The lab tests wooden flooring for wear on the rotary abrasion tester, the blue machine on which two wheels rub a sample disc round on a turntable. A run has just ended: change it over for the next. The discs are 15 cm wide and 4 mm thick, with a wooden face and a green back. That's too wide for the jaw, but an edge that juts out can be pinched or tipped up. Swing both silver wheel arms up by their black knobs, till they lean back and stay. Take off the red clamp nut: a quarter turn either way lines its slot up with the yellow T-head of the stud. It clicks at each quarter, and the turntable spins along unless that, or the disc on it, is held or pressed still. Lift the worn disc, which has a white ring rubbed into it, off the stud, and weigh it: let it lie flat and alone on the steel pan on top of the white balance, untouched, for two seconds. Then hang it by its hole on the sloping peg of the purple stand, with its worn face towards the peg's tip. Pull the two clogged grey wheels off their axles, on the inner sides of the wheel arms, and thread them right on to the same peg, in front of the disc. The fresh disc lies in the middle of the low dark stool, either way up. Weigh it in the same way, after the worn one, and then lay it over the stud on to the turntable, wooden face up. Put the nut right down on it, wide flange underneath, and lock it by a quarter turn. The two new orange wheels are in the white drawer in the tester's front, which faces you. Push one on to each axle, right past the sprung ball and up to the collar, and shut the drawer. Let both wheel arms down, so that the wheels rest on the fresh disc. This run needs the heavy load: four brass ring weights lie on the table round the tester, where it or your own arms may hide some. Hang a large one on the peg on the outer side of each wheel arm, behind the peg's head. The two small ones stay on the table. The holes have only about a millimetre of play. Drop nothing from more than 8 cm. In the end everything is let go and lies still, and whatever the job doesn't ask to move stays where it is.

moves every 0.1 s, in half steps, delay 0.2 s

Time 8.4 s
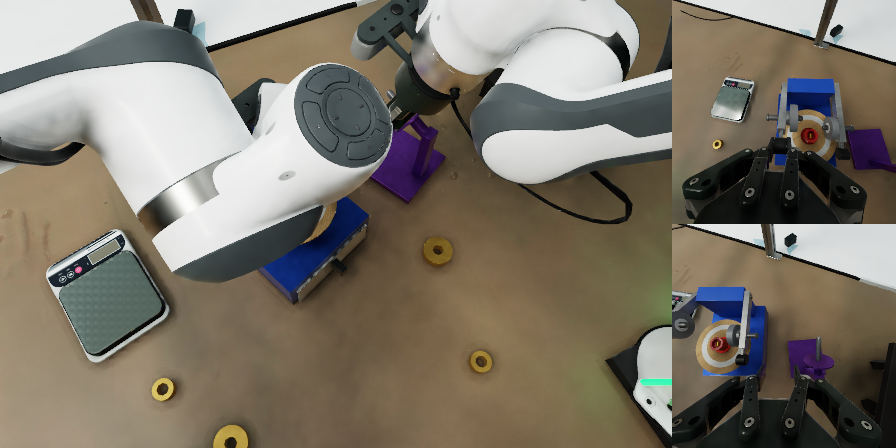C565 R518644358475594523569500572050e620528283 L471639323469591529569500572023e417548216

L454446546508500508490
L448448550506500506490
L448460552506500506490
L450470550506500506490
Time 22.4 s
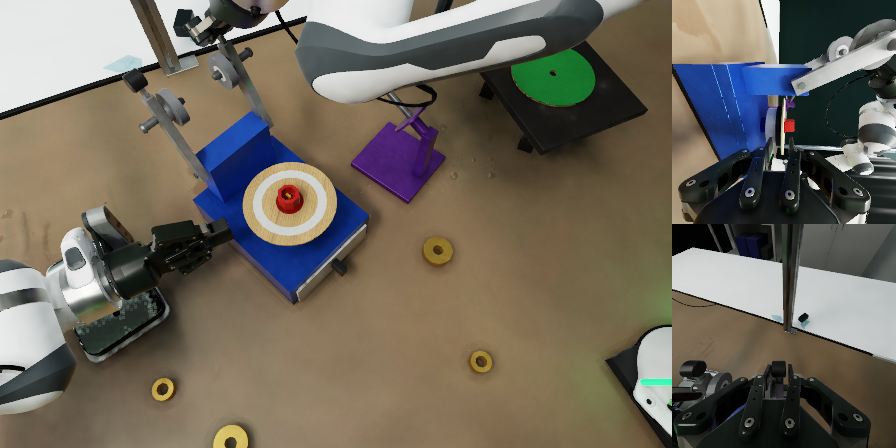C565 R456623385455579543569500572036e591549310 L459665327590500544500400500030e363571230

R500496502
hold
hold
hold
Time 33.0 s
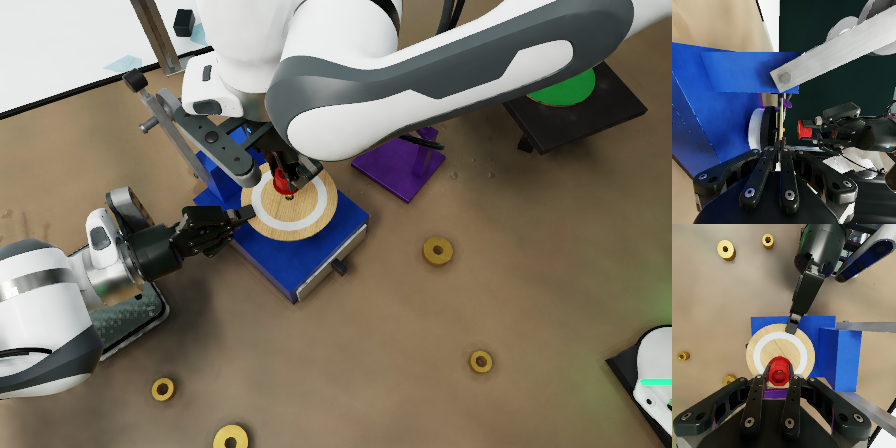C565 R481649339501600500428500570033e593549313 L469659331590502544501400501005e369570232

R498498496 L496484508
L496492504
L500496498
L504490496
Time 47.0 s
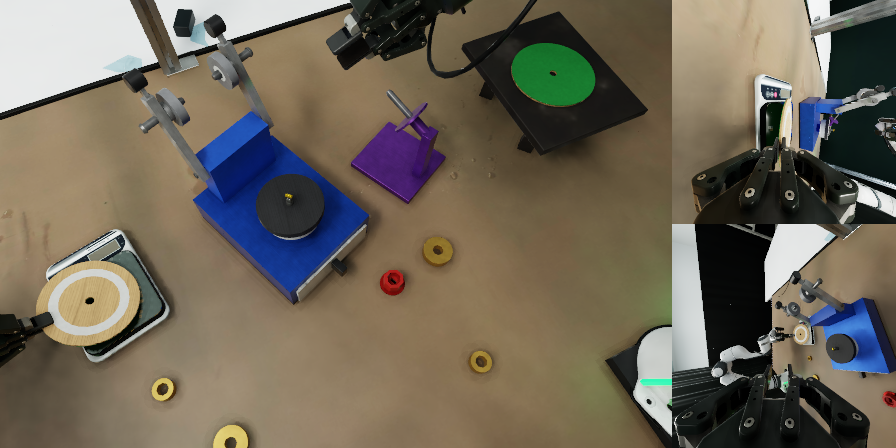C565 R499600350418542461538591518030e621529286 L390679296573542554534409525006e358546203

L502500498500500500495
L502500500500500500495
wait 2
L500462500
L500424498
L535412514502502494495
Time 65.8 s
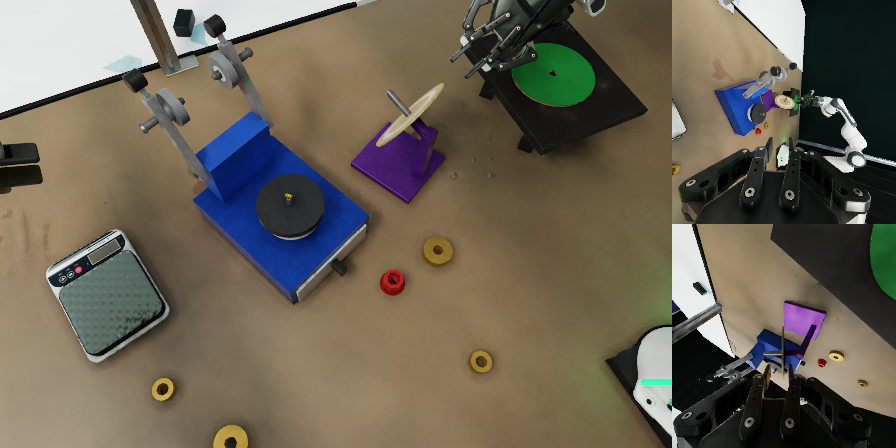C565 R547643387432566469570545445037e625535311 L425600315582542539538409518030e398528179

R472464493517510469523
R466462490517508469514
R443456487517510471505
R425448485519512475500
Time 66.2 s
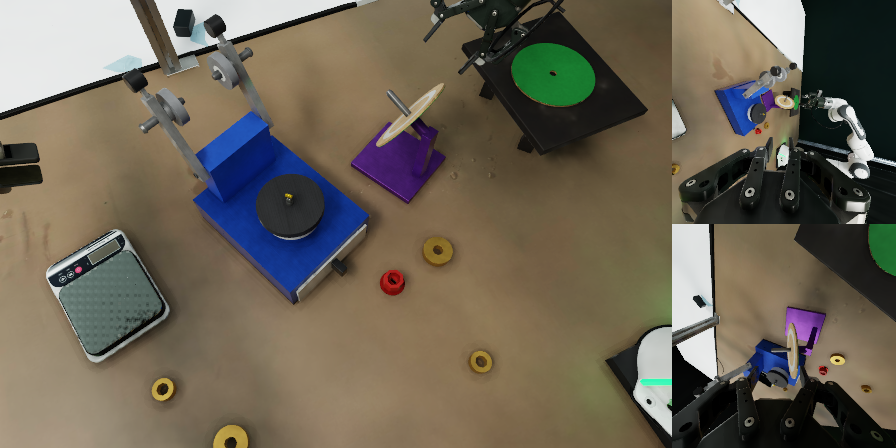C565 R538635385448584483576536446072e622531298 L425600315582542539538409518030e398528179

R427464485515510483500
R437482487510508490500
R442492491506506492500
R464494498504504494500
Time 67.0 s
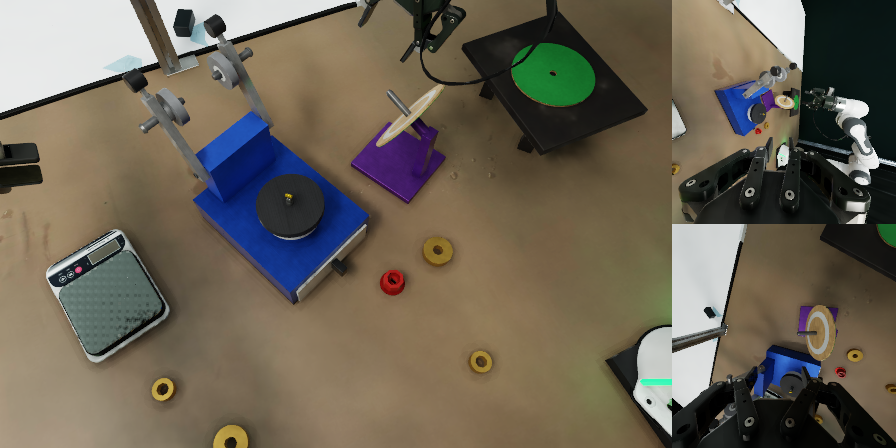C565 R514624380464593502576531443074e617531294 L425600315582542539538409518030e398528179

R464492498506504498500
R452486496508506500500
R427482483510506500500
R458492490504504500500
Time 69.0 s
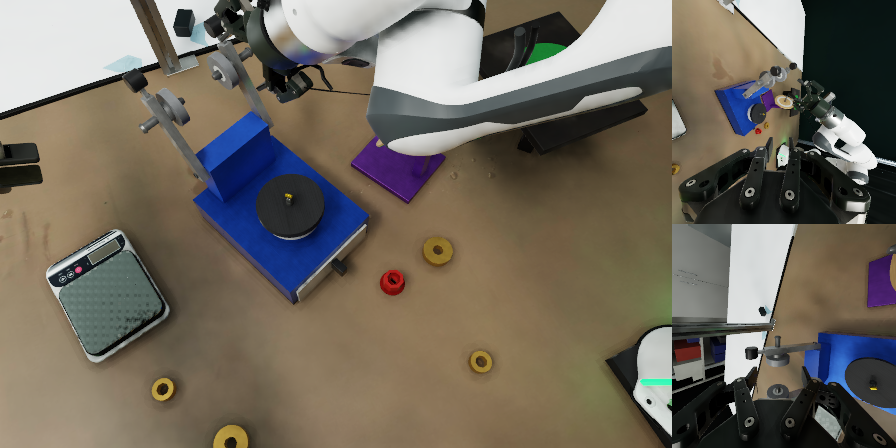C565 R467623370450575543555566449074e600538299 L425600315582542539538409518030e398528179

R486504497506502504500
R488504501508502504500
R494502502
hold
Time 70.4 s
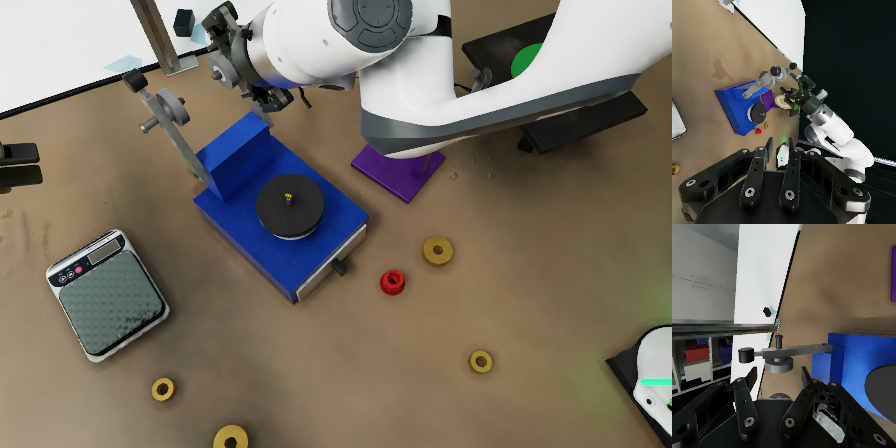C565 R460630374449571549551571451074e591544301 L425600315582542539538409518030e398528179

R485516511
R490510510
R492508508
R494508506e486508493
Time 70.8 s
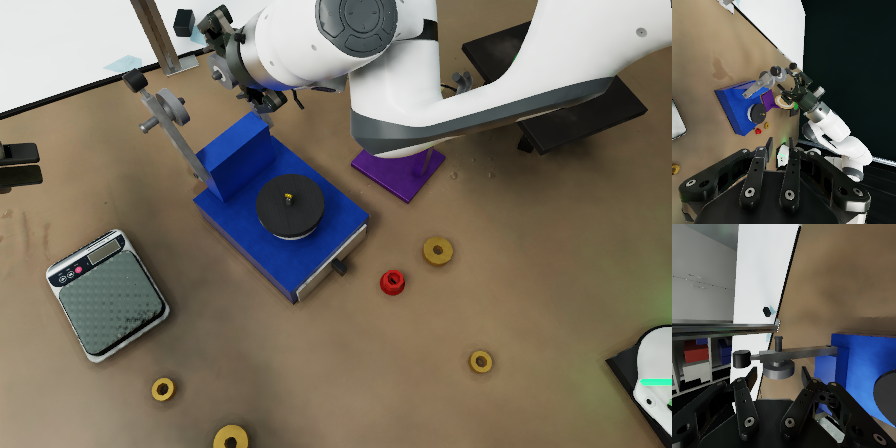C565 R458633376449571549551571451074e588546303 L425600315582542539538409518030e398528179

R492508508e484508493
R490510506
R492508506
R498504506500500500460
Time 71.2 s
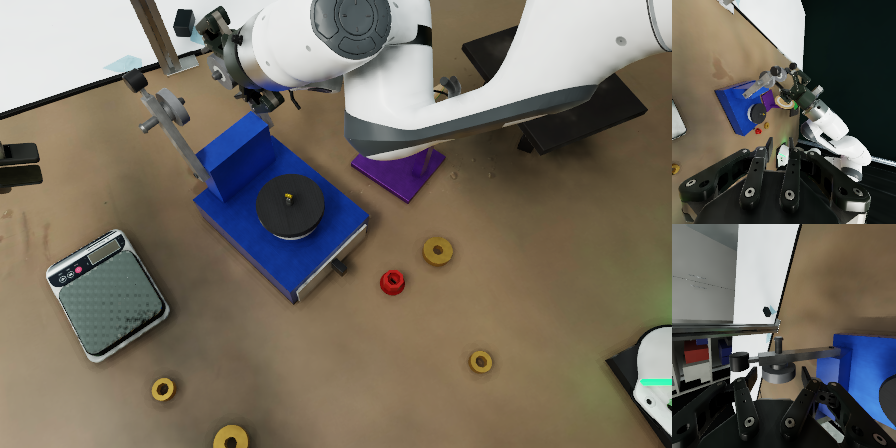C565 R456635377449571549551571451074e586548302 L425600315582542539538409518030e398528179

R500500502500500500460
R500500500500500500460
R500500500500500500460
R500502500498500500460
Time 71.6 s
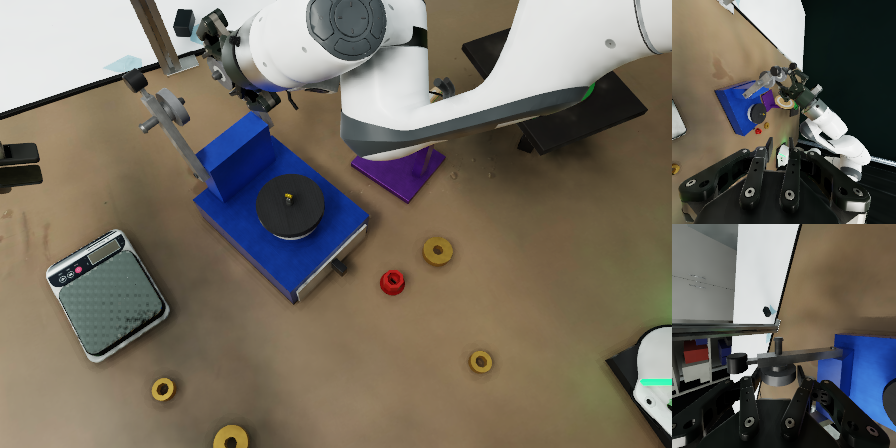C565 R456636378449571549551571451059e586549302 L425600315582542539538409518030e398528179

R500500500500500500460
R500500500500500500460
hold
hold
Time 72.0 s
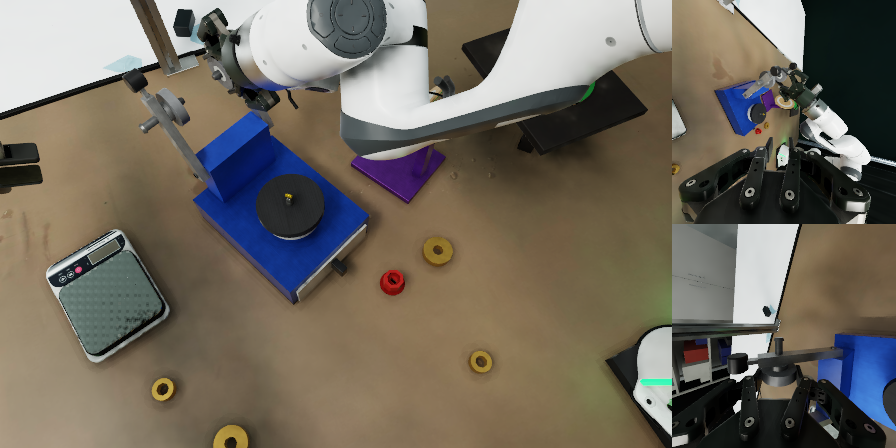C565 R456636378449571549551571451056e586549303 L425600315582542539538409518030e398528179

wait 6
R490500490
R481500479
R475502475
R473502475
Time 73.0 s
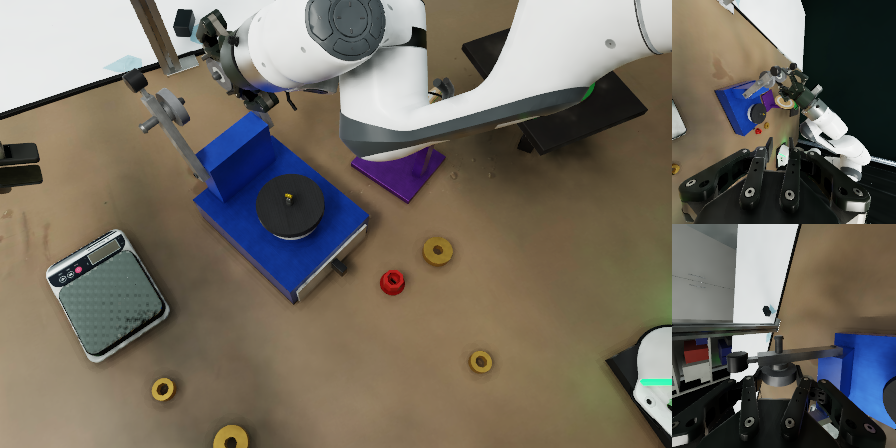C565 R455635376449571549551571451056e585549302 L425600315582542539538409518030e398528179

R475502479
R477500479
R509464468
R542434458e548446456
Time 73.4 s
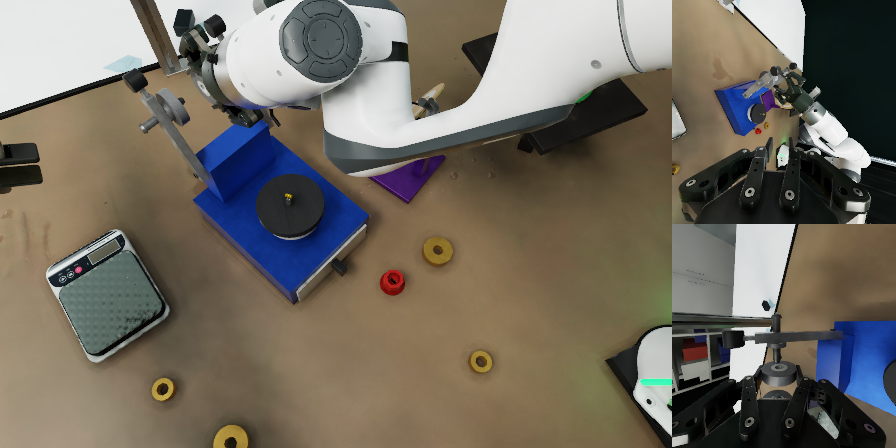C565 R450636371449571549551571451056e584549300 L425600315582542539538409518030e398528179

R567434469492506502490e566438459
R569464483484510501490
R557504513476512503490
R557514529472516507490
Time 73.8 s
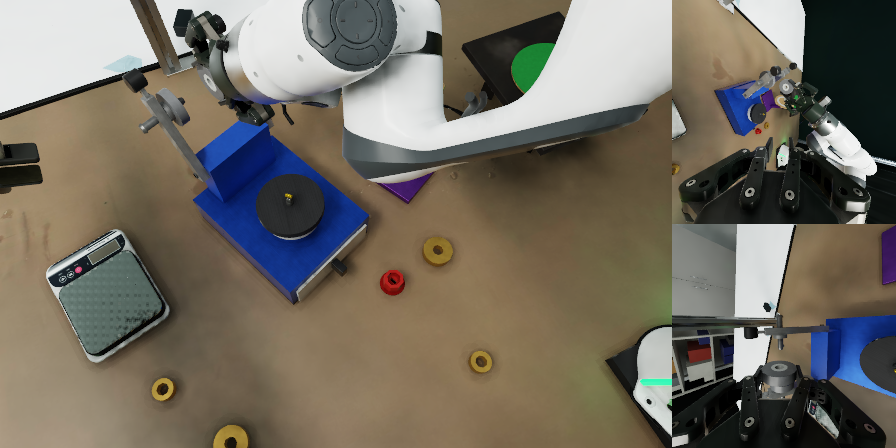C565 R458625364450572548549569447056e592541294 L425600315582542539538409518030e398528179

R559514529470516509490
R559512525470516509490
R559510523470514507490
R559510527470516507490
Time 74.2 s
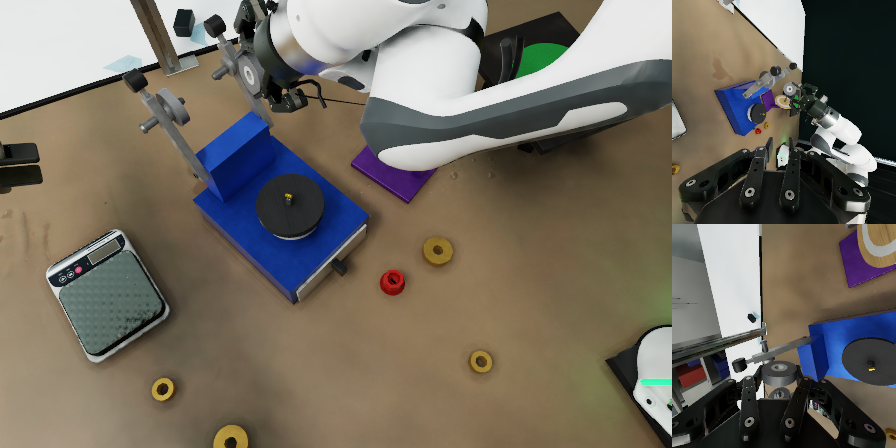C565 R470628369452579539537558428056e599538296 L425600315582542539538409518030e398528179

R557510527470516507490
R557510525470516509490
R557510527470516509490
R559510527470516509490
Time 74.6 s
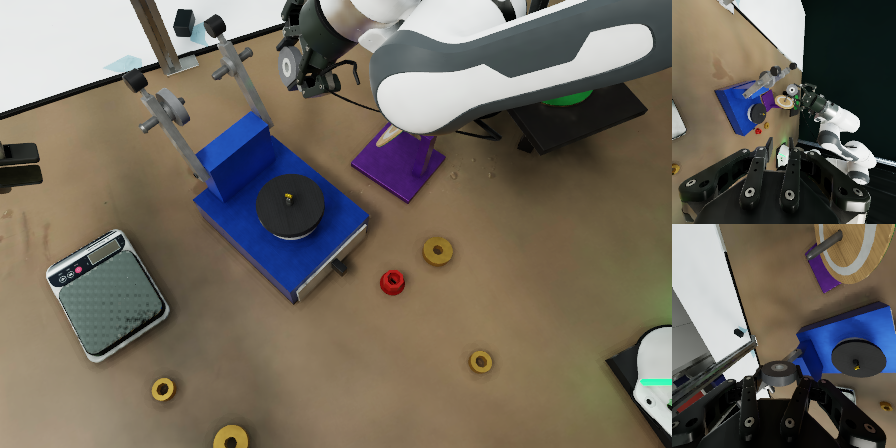C565 R483631375452584526523541412056e605536298 L425600315582542539538409518030e398528179

R557510527470516507490
R557510527472516507490
R555510529472516509490
R555508529470516509490
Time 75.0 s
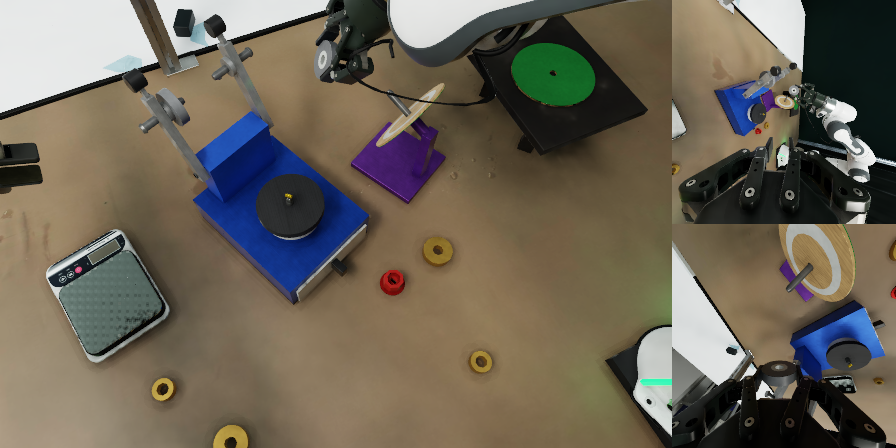C565 R496635381451586513509520402056e609535300 L425600315582542539538409518030e398528179

R557508529470516509490
R555508531472516509490
R553512528472518509490
R553514530472518509490
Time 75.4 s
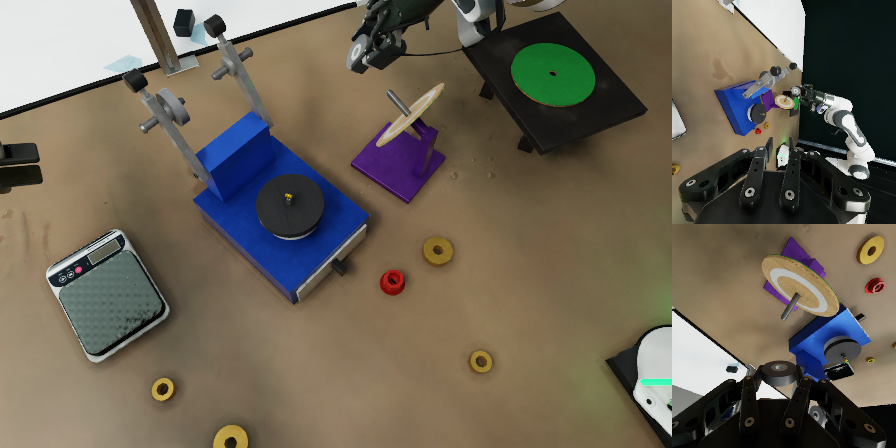C565 R508637387447585501495498400056e613534303 L425600315582542539538409518030e398528179

R539518522472516509490
R527524513470516509490
R504534498472516507490
R492534494476516507490
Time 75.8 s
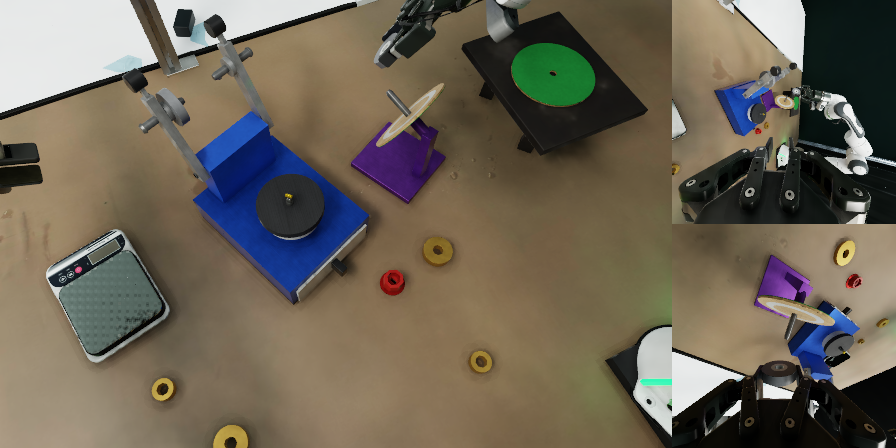C565 R519641392442581490482475405056e615536307 L425600315582542539538409518030e398528179

R488526491484512505490
R490518494490508506490
R492514494490506504490
R492516494492506504490
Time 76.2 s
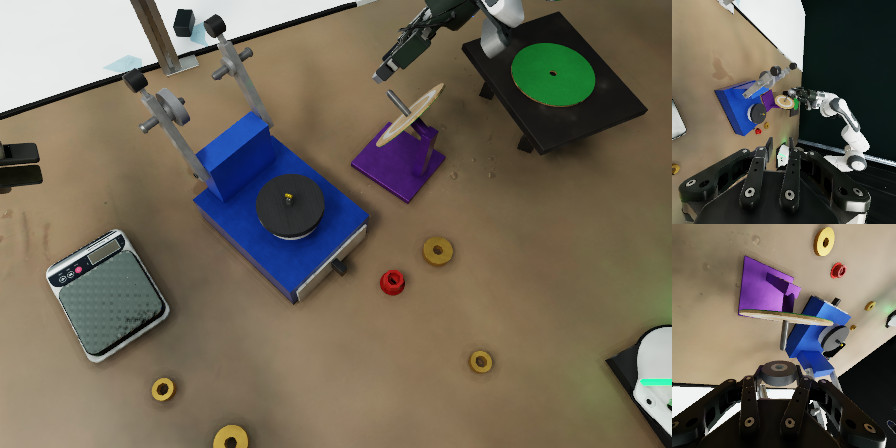C565 R518648390437576483474459413056e614538312 L425600315582542539538409518030e398528179

R492512498494504502490
R492508500494504502490
R492508498494504502490
R494510500494504504490
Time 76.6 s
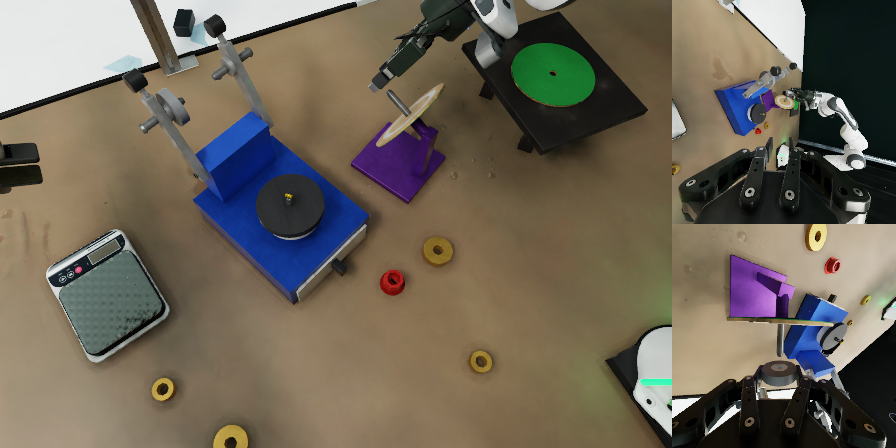C565 R517652388436574481471453417056e613540314 L425600315582542539538409518030e398528179

R494510498494504504490
R496504500
R498498504
R498496506
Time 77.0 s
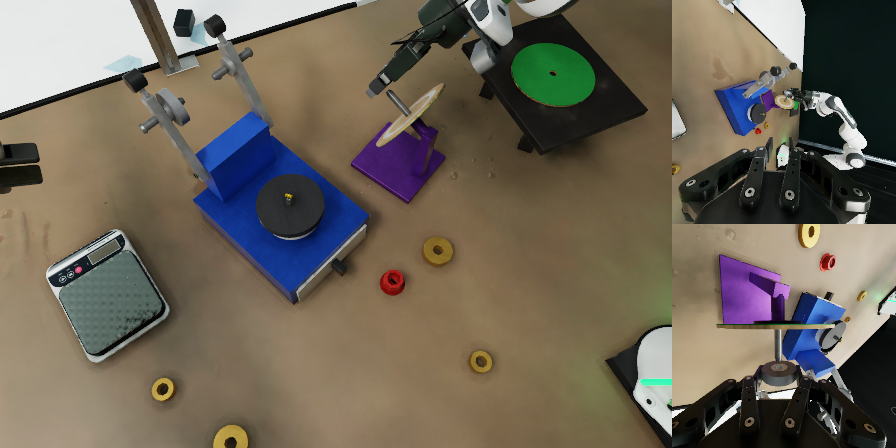C565 R516654387435573479469449420056e613541316 L425600315582542539538409518030e398528179

R500498504
hold
hold
R504500500
R510502496
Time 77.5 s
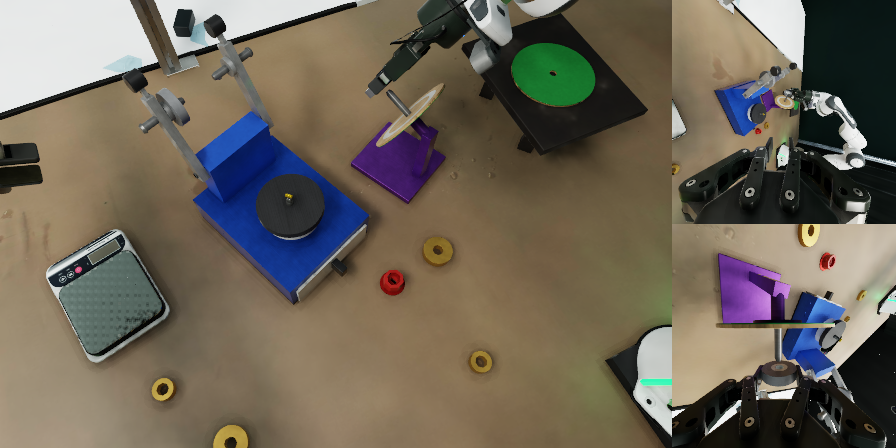C565 R516654387434572479469449420056e613541316 L425600315582542539538409518030e398528179

R510502496
R508502494
R508502492
R510504490
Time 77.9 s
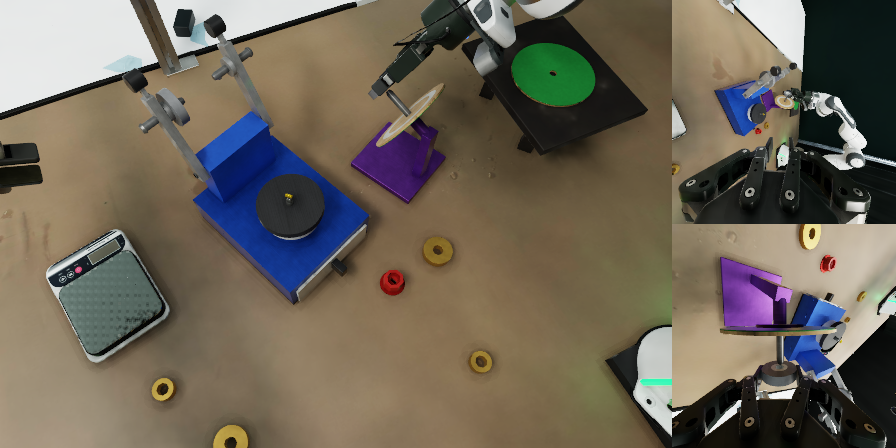C565 R517655387434572479469449420056e613540316 L425600315582542539538409518030e398528179

R510504492
R508504492
R508504492
R510504494
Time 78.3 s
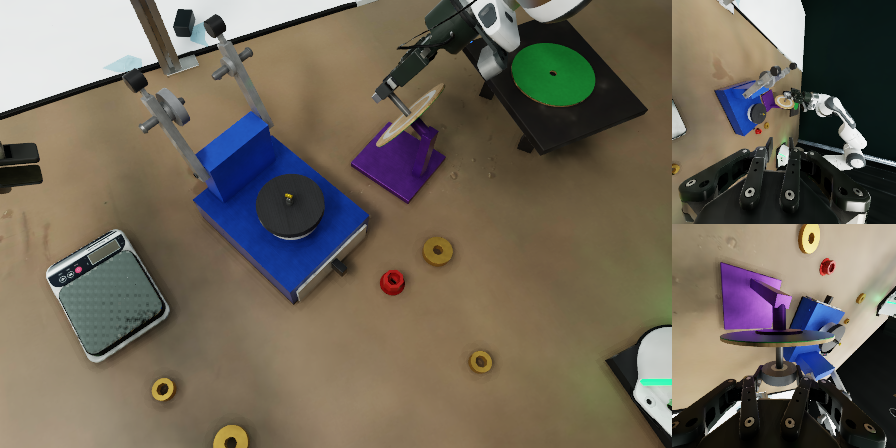C565 R519656385434572479470449420056e614540315 L425600315582542539538409518030e398528179

R510504492
R510506492
R510504492
R510504492
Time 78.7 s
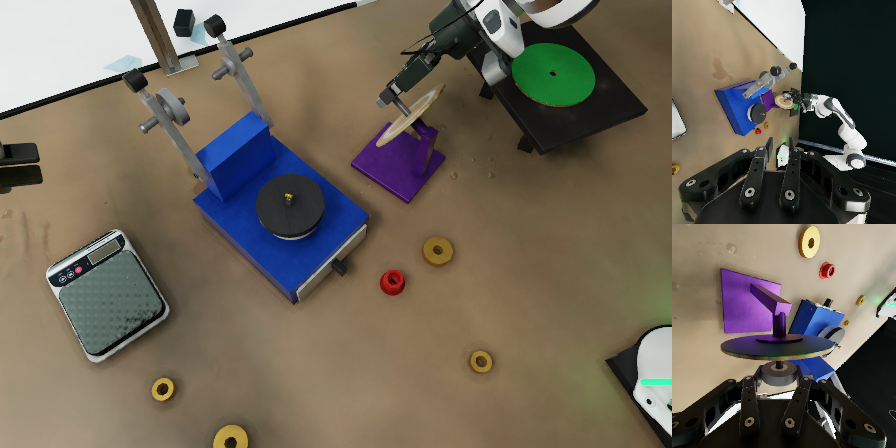C565 R520657384434572479470449420056e614539314 L425600315582542539538409518030e398528179

R508504492
R508504492
R510504492
R510504494
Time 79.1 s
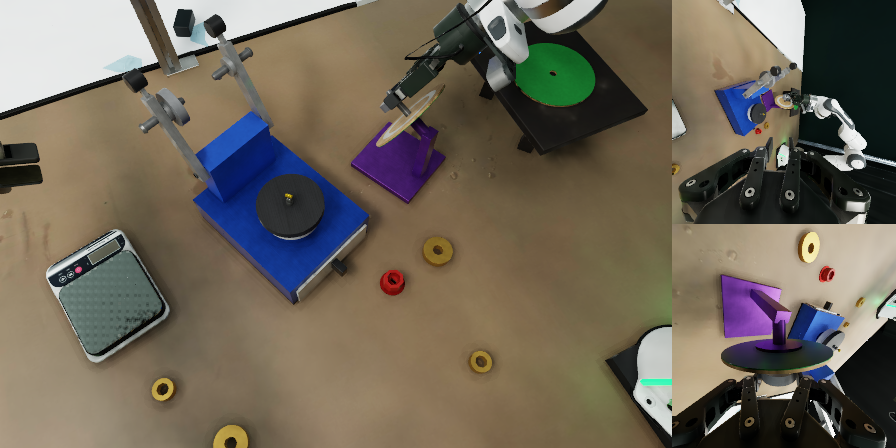C565 R522658382434572479470449420056e615539314 L425600315582542539538409518030e398528179

R510504494
R508504492
R510504492
R506502496
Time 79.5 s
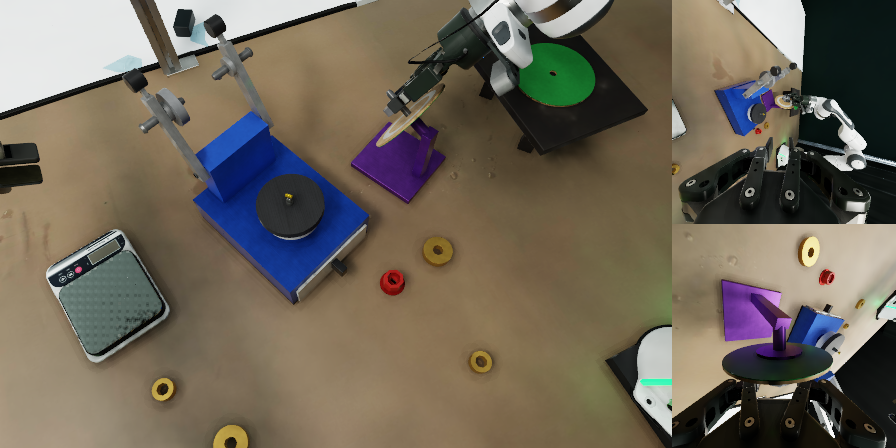C565 R524659381434572479470449420056e615538313 L425600315582542539538409518030e398528179

hold
hold
hold
R500498500502500500518
R500498500502500500518
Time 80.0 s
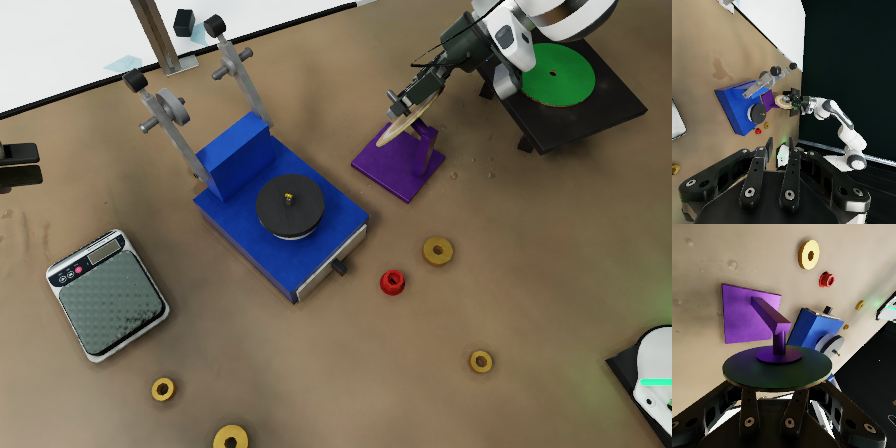C565 R525660380434572479470449420056e615538313 L425600315582542539538409518030e398528179

R500500500500500500518
R502500500500500500512
hold
hold
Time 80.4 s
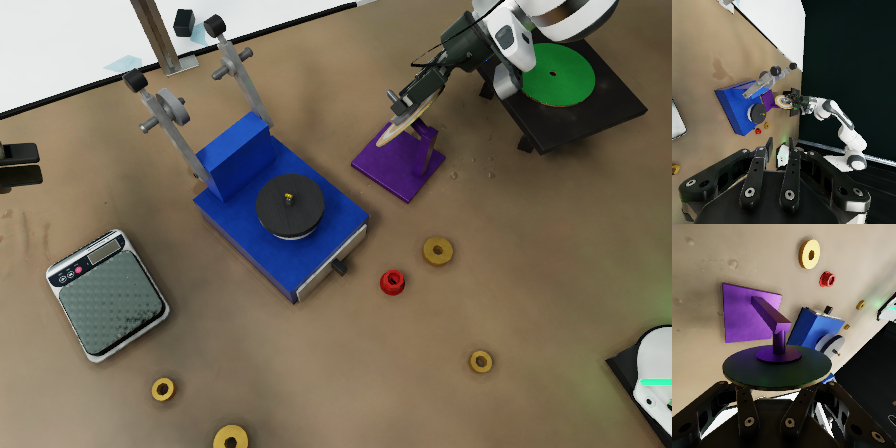C565 R525659381434572479470449419073e616538312 L425600315582542539538409518030e398528179

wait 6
R522472511
R543442520
R526436511508496500500
R490456494518492501500
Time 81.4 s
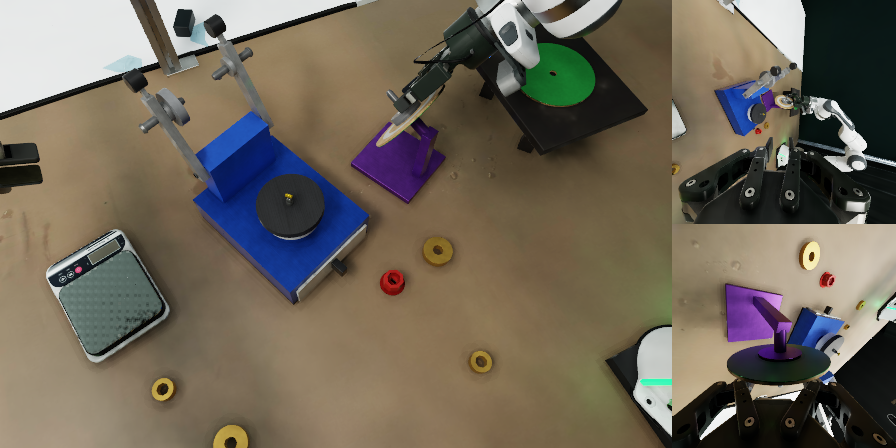C565 R527656382434572480470450419074e616537311 L425600315582542539538409518030e398528179

R449484478528488499500
R439486479532486501500
R439482477532486503500
R441484479534486502500
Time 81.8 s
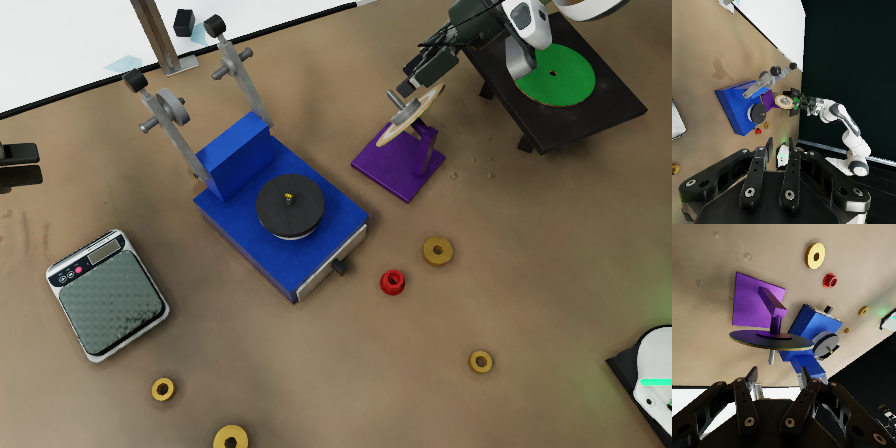C565 R523647381435574486477463410074e618534304 L425600315582542539538409518030e398528179

R441484477534486500500
R439482477532488499500
R441482479532488499500
R443484481534486498500
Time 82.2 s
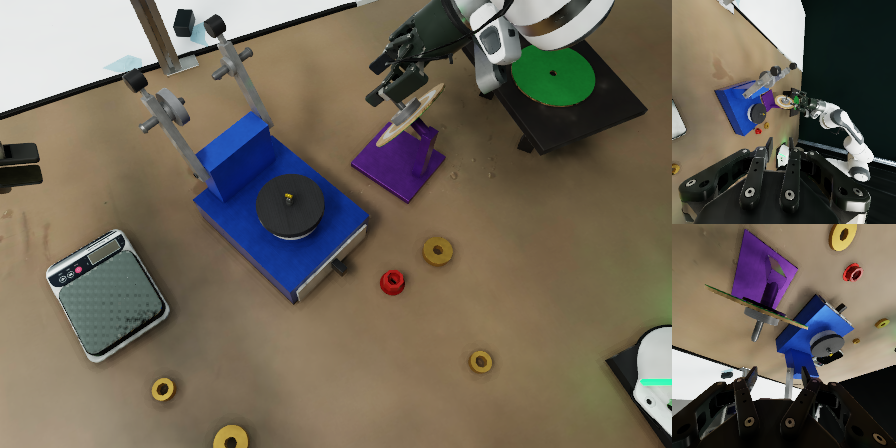C565 R510643376435576497489486402074e615533299 L425600315582542539538409518030e398528179

R439484479534486496500
R437484481532486495500
R437486481532486493500
R439484483532486493500
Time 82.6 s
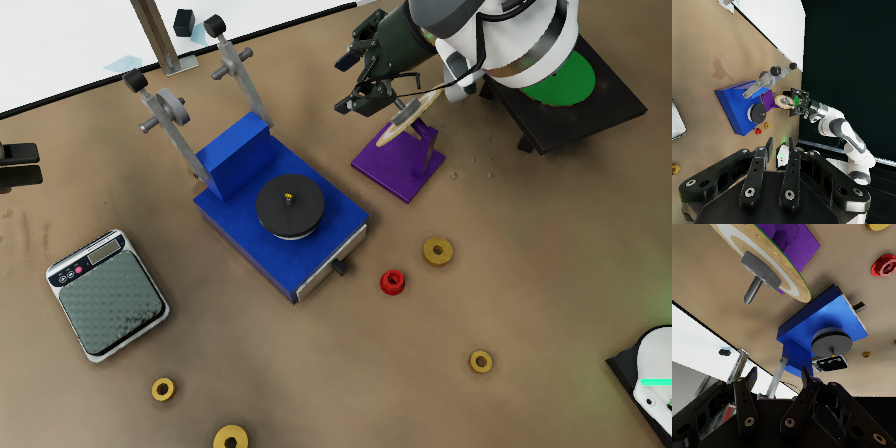C565 R497639371436577509500511401074e612533296 L425600315582542539538409518030e398528179

R439482481532488491500
R439484481532488491500
R439486483531486489500
R439484483531486489500
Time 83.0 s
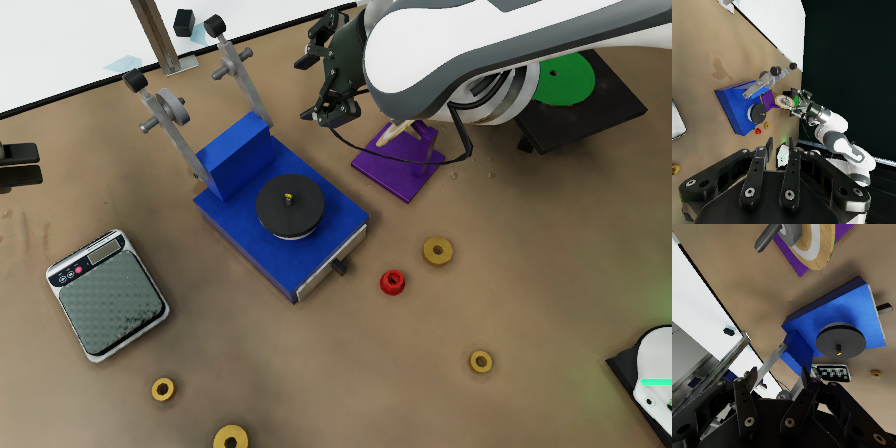C565 R484635366439576520513535407074e607534295 L425600315582542539538409518030e398528179

R439480485531488489500
R437482481533488489500
R435484481531486487500
R435482485531488485500
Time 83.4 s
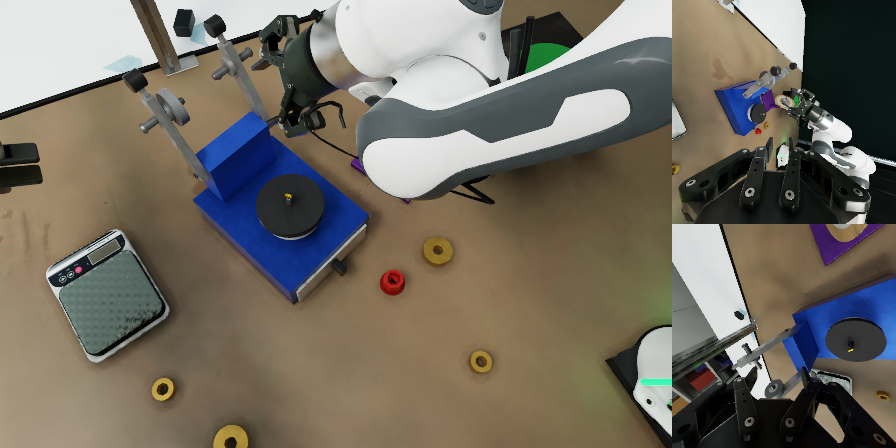C565 R472631361442575531526553420074e600536292 L425600315582542539538409518030e398528179

R443482487529490485500
R451484488525490489500
R462490490518492491500
R480494499510496494500
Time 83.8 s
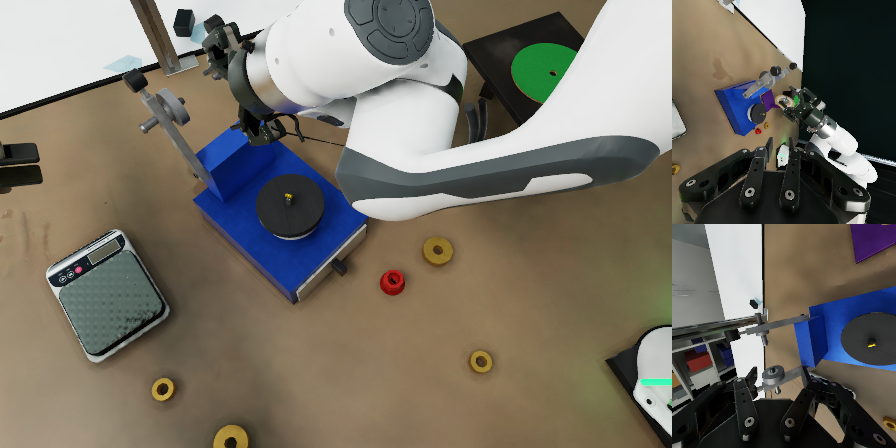C565 R459627357445573541540566436074e591540285 L425600315582542539538409518030e398528179

R482494495508498496500
R480494493508496496500
R478494495508496494500
R480496495508498494500
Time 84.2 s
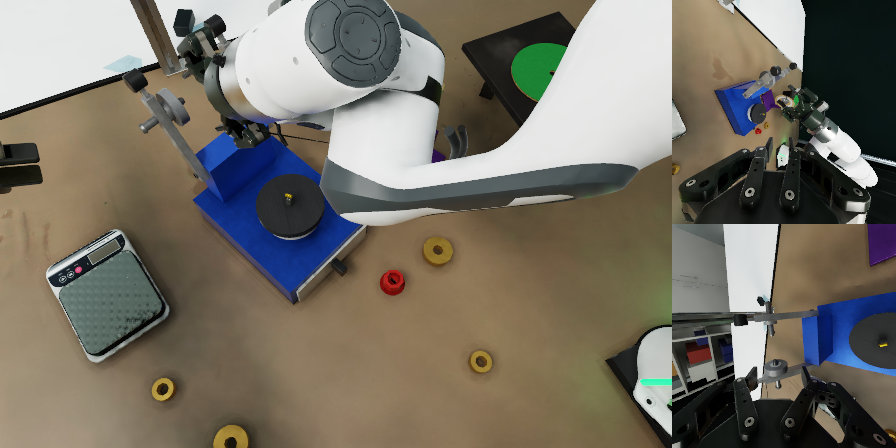C565 R454626356447572545546569443074e588542283 L425600315582542539538409518030e398528179

R484496497506498496500
R484498495506498498500
R486498495506496498500
R484496495506496496500
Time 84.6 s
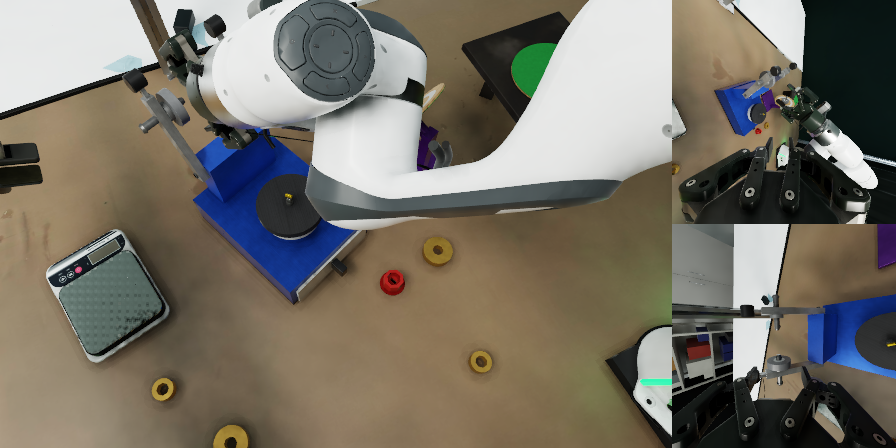C565 R451624355448571547549570448074e586543282 L425600315582542539538409518030e398528179

R490498498
R494498500
hold
hold
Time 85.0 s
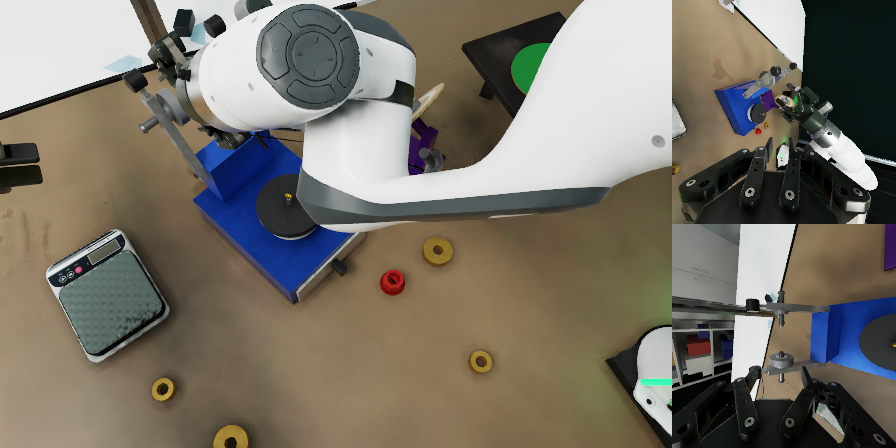C565 R449624354449571549551571451074e584544281 L425600315582542539538409518030e398528179

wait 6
R485520511
R475534523
R473534525
R479522517
R488512509
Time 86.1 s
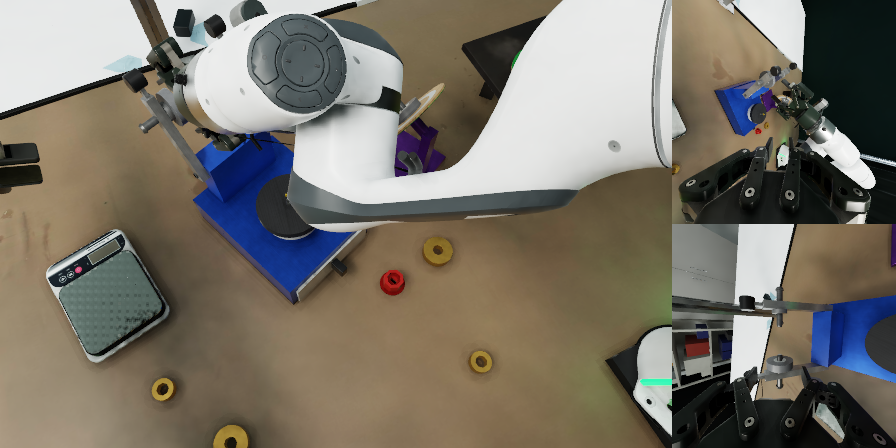C565 R446629357449571548551571451074e581547283 L425600315582542539538409518030e398528179

R487516511
R487516511
R488510507
R492508506
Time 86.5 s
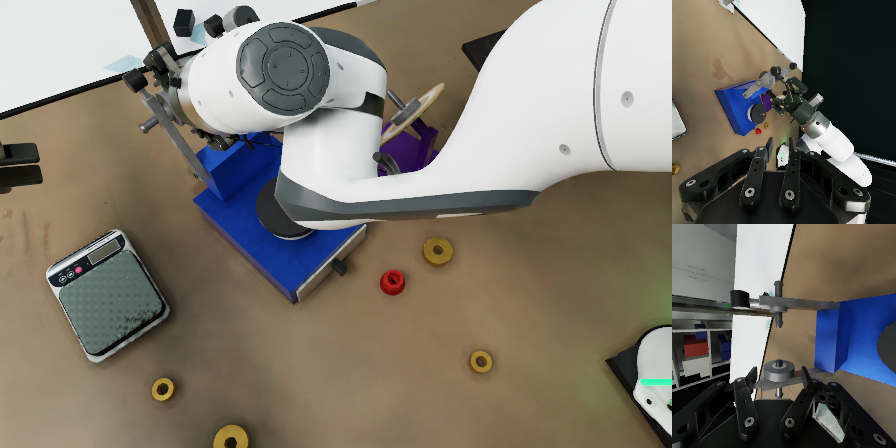C565 R443633360449571548551571451074e577551285 L425600315582542539538409518030e398528179

R494506506
R494508506
R492508506
R494506504
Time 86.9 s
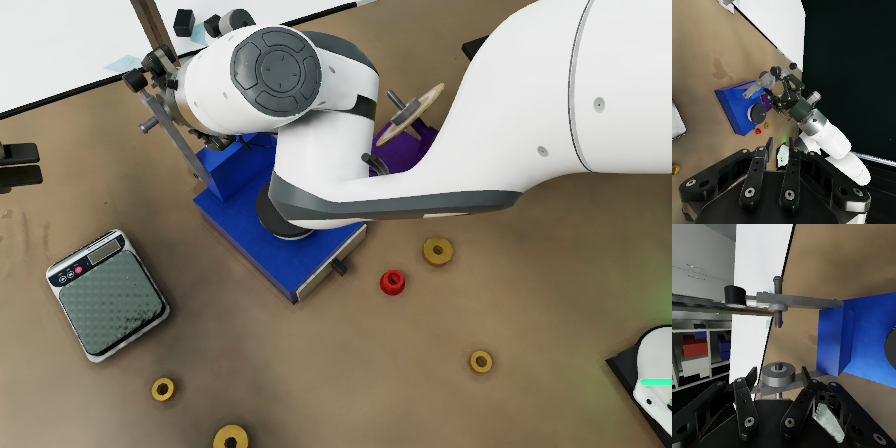C565 R441635361449571548551571451074e575553286 L425600315582542539538409518030e398528179

R496502502502500500460
R498498500502500500460
R500498500502500500460
R500498502500500500460
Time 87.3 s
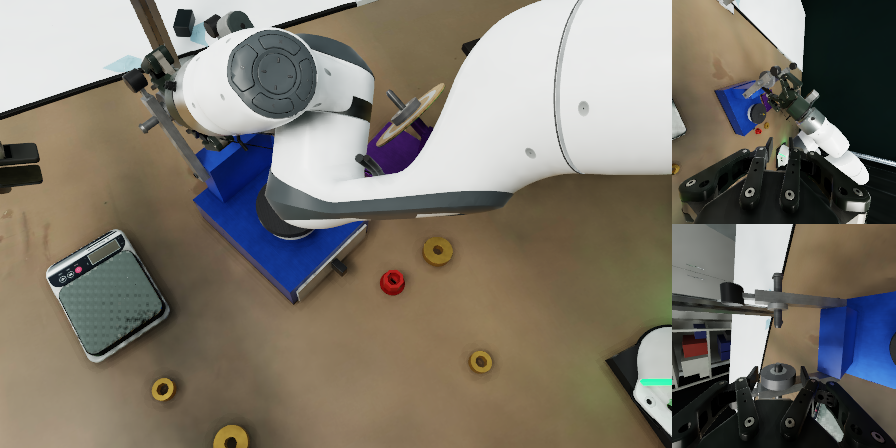C565 R441636362449571549551571451066e574554286 L425600315582542539538409518030e398528179

R502502500500500500460
R500500500500500500460
R500500500500500500460
hold
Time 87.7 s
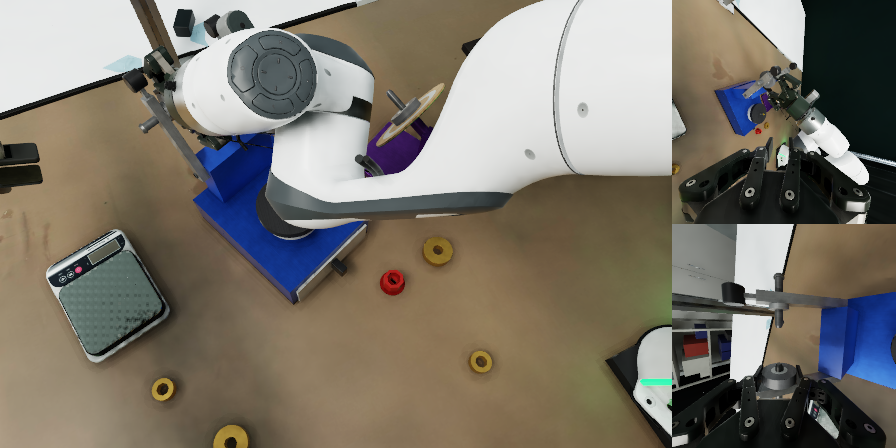C565 R440636362448570549551571452056e574554286 L425600315582542539538409518030e398528179

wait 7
R510500510
R519500519
R529500527
R531500529
R525500525
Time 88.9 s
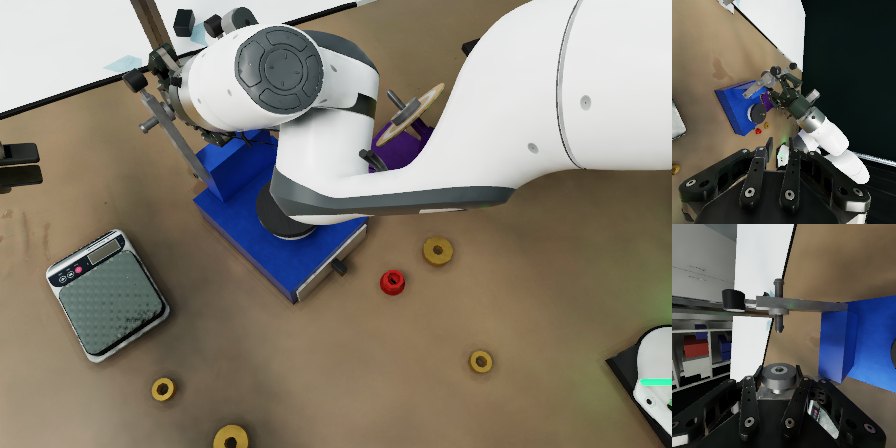C565 R442636364448570549551571452056e575554287 L425600315582542539538409518030e398528179

R521498519
R537464488
R552432458
R564434459492506502490
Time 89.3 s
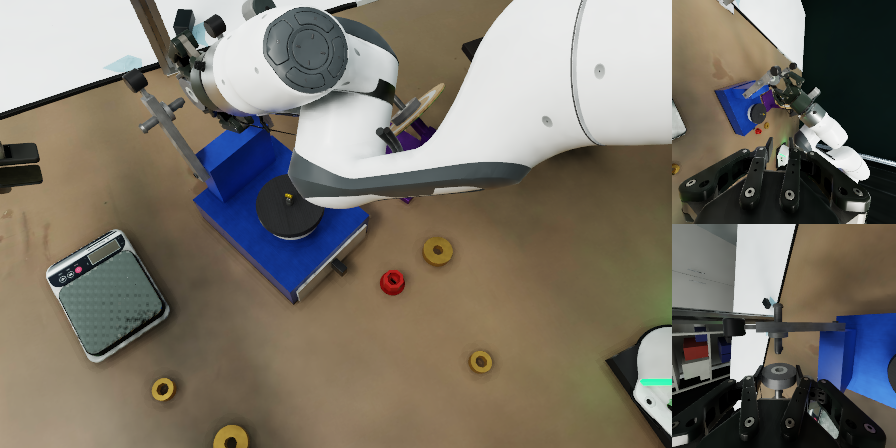C565 R448635369449570549551571452056e578551288 L425600315582542539538409518030e398528179

R567466483484510501490
R559502519478514505490
R559512527472516507490
R559512529470516507490
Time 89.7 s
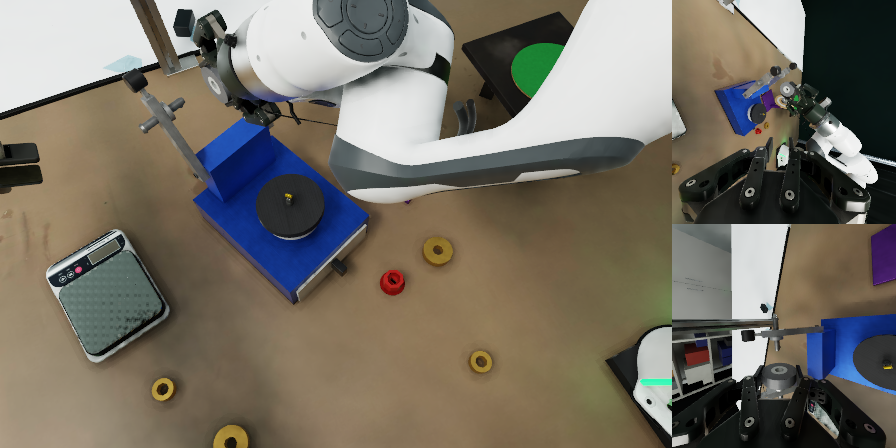C565 R460625364450573546547568443056e590540286 L425600315582542539538409518030e398528179

R559512527468516507490
R559512525470516507490
R559512525470516509490
R559512525470516509490
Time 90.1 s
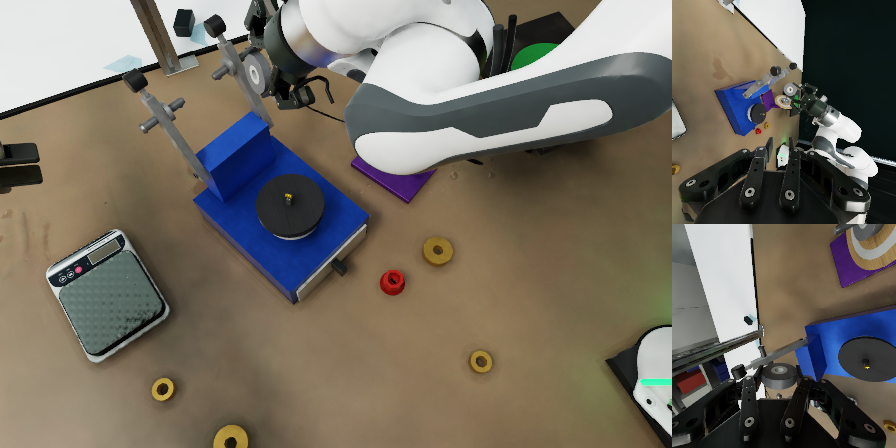C565 R473629370452580536534555423056e597537291 L425600315582542539538409518030e398528179

R559512527470516507490
R557512527470516507490
R557510527470516509490
R557510527470516509490
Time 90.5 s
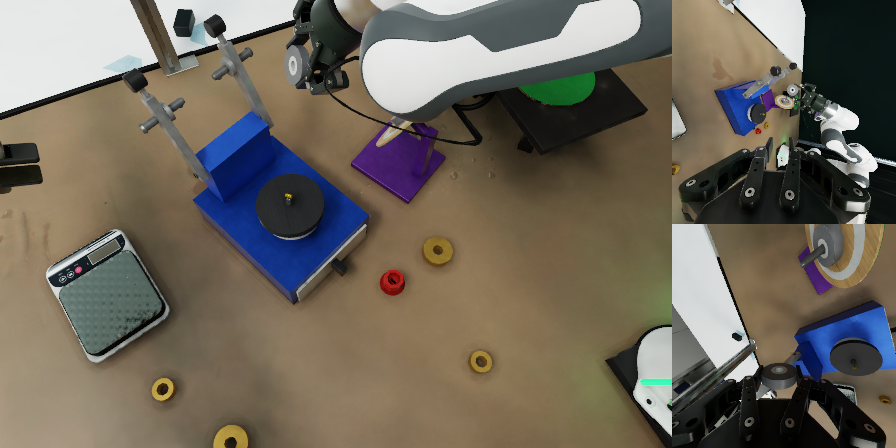C565 R486632377452584524520537409056e603535294 L425600315582542539538409518030e398528179

R557510527470516509490
R555510525470516509490
R555510527470516509490
R557510529470518509490
